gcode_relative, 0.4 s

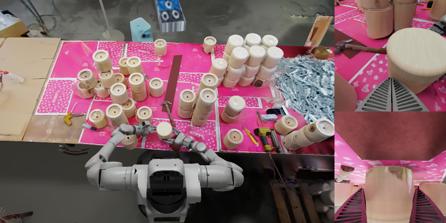R 447 -15 58, 53 73 -42, -82 57 -5, 113. L 489 75 63, 31 -66 -68, -91 -41 -1, 0. Camera -133 3 1525, 47 -1 -88, -2 -100 0

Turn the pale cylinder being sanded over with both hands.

T1 G91 G1 X-0.8 Y-4.7 Z1.2 A-0.6 B0.1 C-0.5 S109.4
T2 G91 G1 X2.5 Y6.3 Z-2.2 A0.8 B-0.1 C0.5 S0.0
